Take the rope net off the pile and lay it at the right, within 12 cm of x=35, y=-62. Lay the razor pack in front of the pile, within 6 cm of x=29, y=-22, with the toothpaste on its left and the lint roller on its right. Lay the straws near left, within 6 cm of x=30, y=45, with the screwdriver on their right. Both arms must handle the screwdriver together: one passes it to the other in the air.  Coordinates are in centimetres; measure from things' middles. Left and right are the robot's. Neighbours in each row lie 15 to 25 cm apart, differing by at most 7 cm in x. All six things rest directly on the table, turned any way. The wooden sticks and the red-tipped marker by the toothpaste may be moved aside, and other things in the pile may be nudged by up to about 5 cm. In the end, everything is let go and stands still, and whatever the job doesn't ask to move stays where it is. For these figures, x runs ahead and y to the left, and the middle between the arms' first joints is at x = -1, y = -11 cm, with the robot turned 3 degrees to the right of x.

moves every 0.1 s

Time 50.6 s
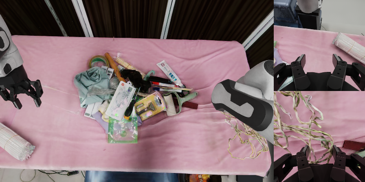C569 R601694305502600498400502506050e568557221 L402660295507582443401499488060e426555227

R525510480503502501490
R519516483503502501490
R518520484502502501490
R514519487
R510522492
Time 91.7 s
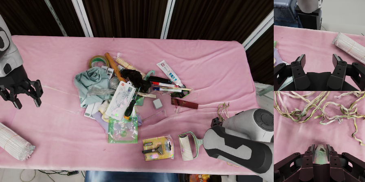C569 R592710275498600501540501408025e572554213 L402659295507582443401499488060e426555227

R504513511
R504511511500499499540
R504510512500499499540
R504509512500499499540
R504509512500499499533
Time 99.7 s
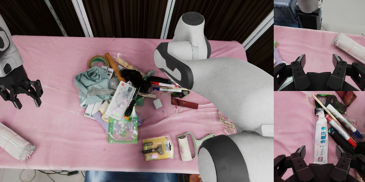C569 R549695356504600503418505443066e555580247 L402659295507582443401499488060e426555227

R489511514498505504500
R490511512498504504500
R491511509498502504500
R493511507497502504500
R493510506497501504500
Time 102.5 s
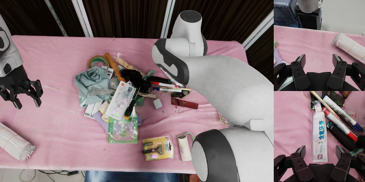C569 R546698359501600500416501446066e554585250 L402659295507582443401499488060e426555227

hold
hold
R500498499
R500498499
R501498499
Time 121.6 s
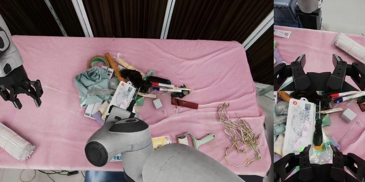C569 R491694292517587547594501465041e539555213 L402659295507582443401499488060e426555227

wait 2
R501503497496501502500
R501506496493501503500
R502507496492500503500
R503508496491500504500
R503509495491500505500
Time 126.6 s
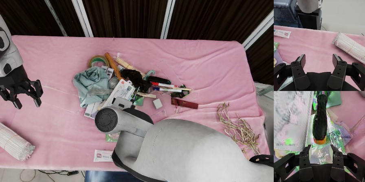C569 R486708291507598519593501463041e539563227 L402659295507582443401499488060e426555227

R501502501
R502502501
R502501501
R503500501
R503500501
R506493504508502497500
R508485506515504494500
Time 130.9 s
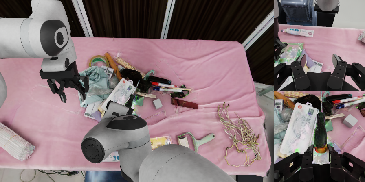C569 R489690296517585550594501466027e538555211 L444660301502582443400499494060e436556230

R497466480498484500490 L549499512
R499469482498486500490 L541498511
R499468482499486500490 L543498511498498500500
R498468481499485500490 L545498511
R496466480499483500490 L550498511
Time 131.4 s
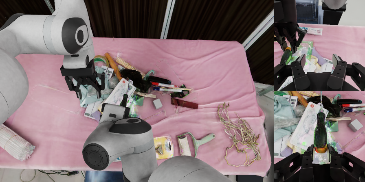C569 R485683293508586551599501483027e541552206 L459660304502583444400499495060e439558233

R499470482499486500490 L542497509498498500500
R500470483500487499490 L540497508498498500500
R501472483500488499490 L537497507497498500500
R500473484500488500490 L535496507497497499500
R501474484500489500490 L532496506497497499500
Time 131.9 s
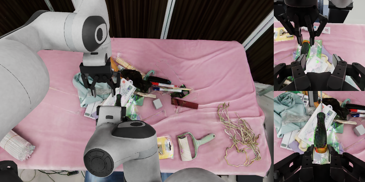C569 R482678290500586551600501498027e544550201 L471660307501583444400499497060e442560236

R502476485500491500490 L527496506497497500500
R505480487500494500490 L523496505497497500500
R506483489500496500490 L521496504497497500500
R507485490 L519496503497497500500
R507486490 L518495503497497500500
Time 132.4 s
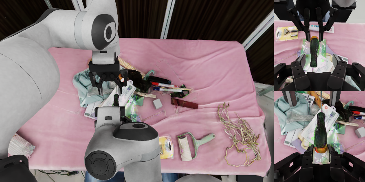C569 R481675289497586551600501503027e545549199 L477661308500583444400499497060e444562238

R507487490 L518495503498497500500
R507487490 L518495503498497499500
R507486491 L516495502498497499500
R507486491 L513496501497497499500
R507486491 L510496501497497500500
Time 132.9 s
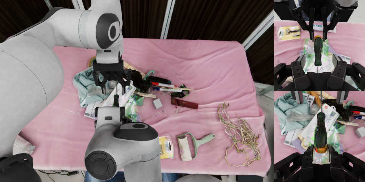C569 R481676289497586551600501503027e545549199 L480661308501583444400499498060e445562239

R507486491 L509496501497497500500
R507486491 L509496500497497500500
R507486491 L509496500498497500500
R507486492 L509495500498497500500
R505486495 L508495500498497500500
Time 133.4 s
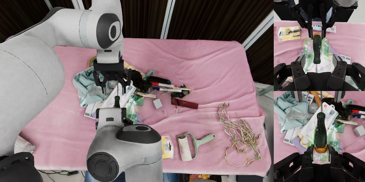C569 R482674287497587550600501504027e547549197 L480661309500582443400499498060e445563240

R502489498 L508495500498497500500
R500492500 L508495500498497500500
R499494501 L508495500498497500500
R498495501 L508495500498497500500
R498495502 L507496500498497500500
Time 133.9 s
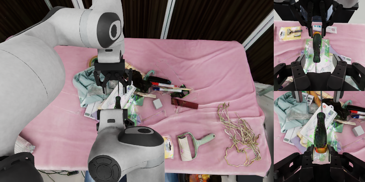C569 R483673286497586550600501504027e548548195 L481660308501582443400499496060e445563240

R498495502 L505498501
R498495502 L502500501
R498495502
R498495502
R498495502
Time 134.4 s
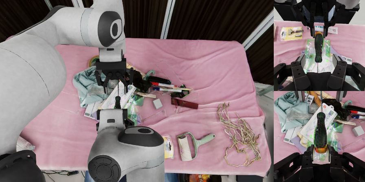C569 R483673286497586550600501504027e548548195 L482660309502582442400498495060e445563240

R498496502
R499497502
hold
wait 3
L500509498
L500518496
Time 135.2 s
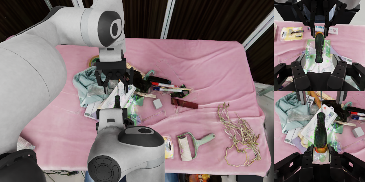C569 R483672287496586551600501505027e548548194 L482660308502581442400498495060e445564241

L501523493
L501526491
L501521491
L501518490
L501515489
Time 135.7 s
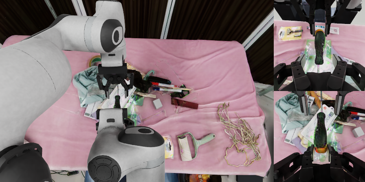C569 R483672287496586551600501505027e548548194 L482667307502580440400498494060e445565243

L501513489503501499500
L500511491503501499500
L500510491503501499500
L499510491503501499500
L499510490503501499500
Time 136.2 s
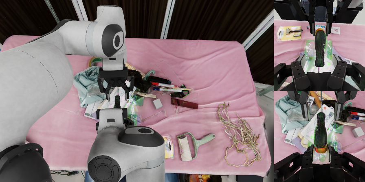C569 R483672287496586551600501505027e548548194 L483670305502580440400498494060e446565242

L499511489503501499500
L500509490503501499500
L499507491503501499500
L499504493503501499500
L499503494504501499500
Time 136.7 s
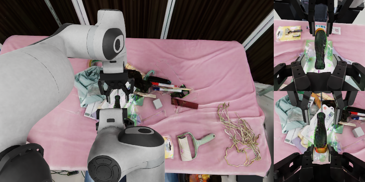C569 R483672287496586551600501505027e548548194 L483672304502580439400498494060e446565242

L499502494504501499500
L499502494504501499460
L499502494503501499460
L499502494503501499460
L499502494503501499460
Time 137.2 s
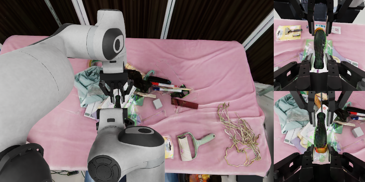C569 R483672287497586551600501504027e548548194 L483672304502580440400498494027e446565242

R498501500 L499501493503501499472
R497500499 L500501493503501499475
R497500499 L500501493503501499475
R497500499 L500501493503501499475
R497500499 L500501493503501499490
R497500499 L500501493503501499490
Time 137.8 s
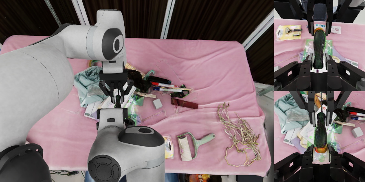C569 R483672287497586551600501504027e548548194 L483672304503580440400498493025e445565242

R497500499 L500501493503501499490
R497500499 L500501493
R497500500 L500501493
R498500501 L500501494
R498500501 L501501494
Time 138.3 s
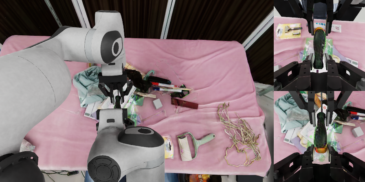C569 R483672287497586551600501505027e548548194 L482672304503582443400499493025e445563240

R498499501 L501501494
R498499501 L501501494
R498499501 L501501495
R498499502 L501501495
R498499502 L501500496
R498499502 L501500496
R498499502501500500533 L501500496
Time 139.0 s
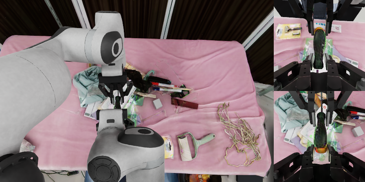C569 R483672286497586550600501505027e548548194 L482672303503582443400499493025e445563240

R498499502501500500533 L501500496
R498499502501500500533 L501500496
R500499502500500500526 L500500497
R503502501500501499514 L497498502
R504504499 L496497505
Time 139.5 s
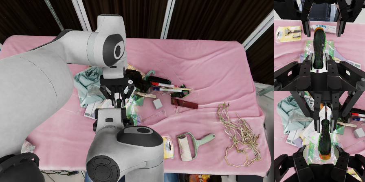C569 R481671287496586551600502505060e548548194 L484673301503581442400500495025e445563240

R504504499 L496496506
R504504499 L496496506
R504504499 L496496506
R504504499 L496496506
R504504499 L496496506
R504504499 L496497505
R504504499 L496497505
R504493492 L497498504
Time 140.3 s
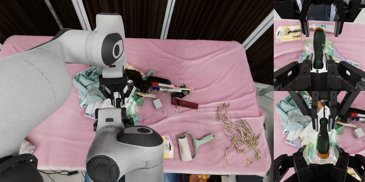C569 R482671287497586551600501505060e548548194 L483672302503582442400500494025e445563239

R503481486 L498499503
R513471481498501500500 L488500504
R524460479498501500500 L478500504
R532458479498501500500 L472500505
R544464482497502500500 L462501501
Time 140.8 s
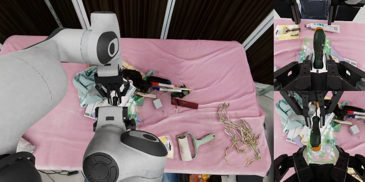C569 R485664284498588547600501502060e553547187 L479672303504582443400501494025e444562239

R550472484496503500500 L454502496
R554479487494503500500 L448503492
R551484489494503501500 L447506485
R547485489494502501500 L448508480500501503490
R543486489494502501500 L451510477500500503490
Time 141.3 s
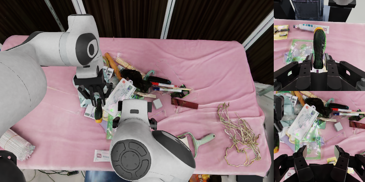C569 R502658284502592540600500496060e563546177 L462674301505581441400501492025e439560237

R535487488495501502500 L453513474
R529488488496501502500 L454514472501500502490
R525489489497500502500 L455514470502500502490
R517491489 L455514469502500502490
R510493489 L455513469502500503490
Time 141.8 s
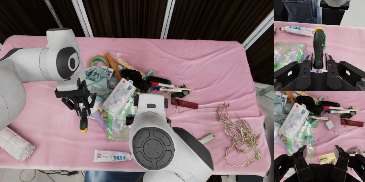C569 R511656284503593536600499493060e568547174 L447679291507581441401501490025e436557232

R505494489 L455513469501500503490
R503495489 L467509478501500503490
R503495489 L467509479
R503495490 L466510478502501502490
R504495491 L460512475502500502490
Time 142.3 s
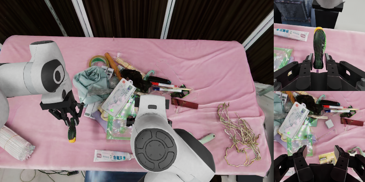C569 R512656282503594535600499493060e569547173 L435683283508581441401501487025e433555227

R503495493 L456513472
R503495494 L454512470
R502495494 L454512470501500502490
R502495494 L468508479
R502495494 L469511480
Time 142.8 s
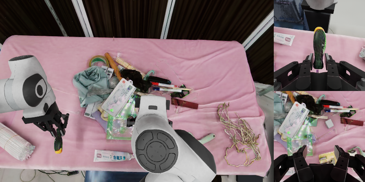C569 R512656282503594535600500494060e569547172 L421688273510581442401501484025e429553224

R502495495 L468514481501501503490
R503495495 L464518478501500503490
R503496495 L468528481
R502497495 L474533485
R502497496 L481536491
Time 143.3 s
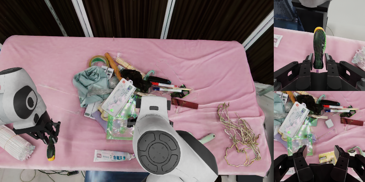C569 R512655282502594535600500494060e570548171 L412695266511582444402501482025e427553224

R501498496 L487531496499503502490
R501497497 L490531499498503502490
R501497497 L491528501498503502490
R501497497 L491527502498503502490
R502497497 L492524503498503502490
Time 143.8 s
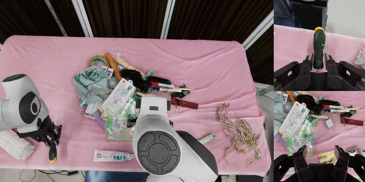C569 R512655282502594535600500494060e570548171 L411702265511582444402501482025e426556229

R502497497 L492519503498503502490
R502498497 L492518504498503502490
R501498497 L492517505499503502490
R501499497 L492518505499503502490
R501499498 L493519505498503501490
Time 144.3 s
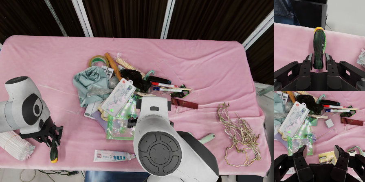C569 R512655281502594535600500494060e570548171 L411706264510582444402500482025e425557232

R501499498 L493518504498503501490
R501498498 L493516505498503501490
R501498498 L493513506498502501490
R501498498 L493511506498502501490
R501499498 L493510507
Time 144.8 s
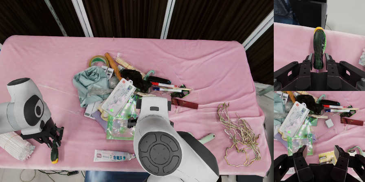C569 R512655281502594535600500494060e570548171 L411708263510582444402500482025e425558233

R501499498 L493509507
R501499498 L493509507
R501499498 L493509507
L493509507
L493509507
L493509506
L495508505
L498505502
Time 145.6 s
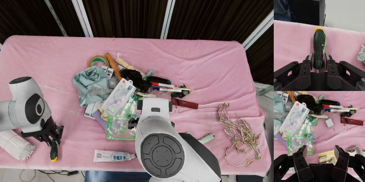C569 R513655281501594535600501494060e571548170 L409710265509581443401500484025e424560236

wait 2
L501496499
L500495499
L500495499
L500496499
L501496499
L501496499
L501496499
L501496499
L501496499
L501496499
L501496499
L501496499
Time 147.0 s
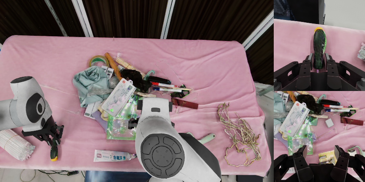C569 R513655281501594535600501494060e571548170 L409711266509581442401500485025e424561237

L501497498
L501498497
L501499496
L501499496
L501500496
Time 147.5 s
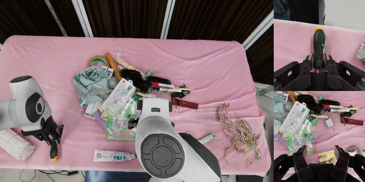C569 R513655281501594535600501494060e571548170 L409710266509581442401500484025e424561237

L501500497
L501500497
L501500497
L501500497500500501530
L501500497500500501530
L502500497500500501530
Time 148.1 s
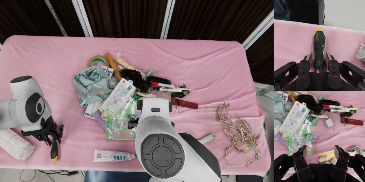C569 R513655281501594535600501494060e571548170 L409710266508581442401499485032e424561237

L502500498500500501522
L502500498500499501509
L501500497
L501500497
L501500497
L501500497
L501500497
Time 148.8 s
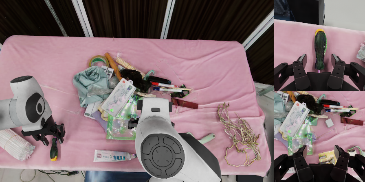C569 R513655281501594535600501494060e571548170 L409710266508581442401499484055e424560237

L501500498
hold
L499491507
L498481514
L497462520
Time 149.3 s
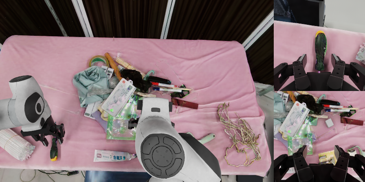C569 R513655281501594535600501494060e571548170 L409708266509581442401499484055e424559234

L496448526
L496441525
L497440521
L498450516
L499460512
